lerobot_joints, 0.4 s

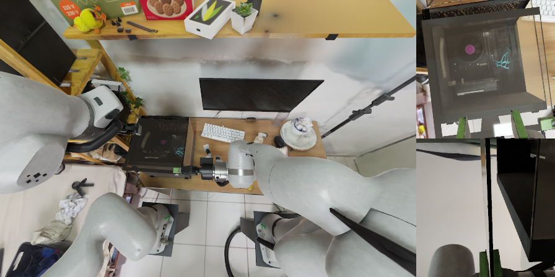R joints 34 -1 13 -159 133 104 -77, 210 182 311, -5 100 2, 8 2 -100, 5. L joints -30 -69 13 -146 20 97 -21, 287 299 525, 35 0 -94, 0 -100 1, 44. Camera 66 3 971, 43 7 -90, 8 -100 -4
{"right_j1.pos": 34.3, "right_j2.pos": -1.5, "right_j3.pos": 13.4, "right_j4.pos": -159.2, "right_j5.pos": 133.1, "right_j6.pos": 104.1, "right_j7.pos": -76.9, "right_grip.pos": 6, "left_j1.pos": -30.1, "left_j2.pos": -68.7, "left_j3.pos": 12.8, "left_j4.pos": -145.7, "left_j5.pos": 19.9, "left_j6.pos": 97.3, "left_j7.pos": -21.5, "left_grip.pos": 50}

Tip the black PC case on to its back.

{"right_j1.pos": 34.0, "right_j2.pos": 3.3, "right_j3.pos": 12.9, "right_j4.pos": -158.0, "right_j5.pos": 131.9, "right_j6.pos": 102.5, "right_j7.pos": -79.8, "right_grip.pos": 0, "left_j1.pos": -30.1, "left_j2.pos": -68.7, "left_j3.pos": 12.8, "left_j4.pos": -145.7, "left_j5.pos": 19.9, "left_j6.pos": 97.3, "left_j7.pos": -21.5, "left_grip.pos": 50}
